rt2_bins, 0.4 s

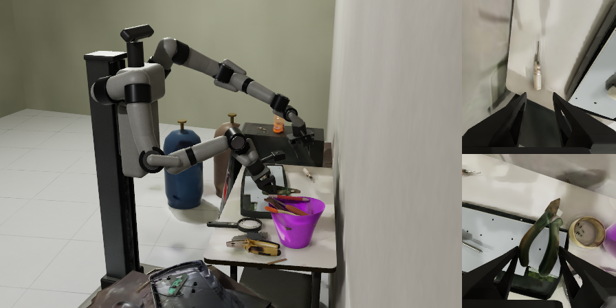R 516 -27 86, 48 29 -83, 51 -86 0, 69. L 559 320 102, 19 10 -98, -85 -48 -21, 46. Camera 939 -1664 833, -31 89 -34, 94 33 0

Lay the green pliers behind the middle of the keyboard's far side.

0 172 185 117 130 124 100 176 128 128 128 128 128 128 125
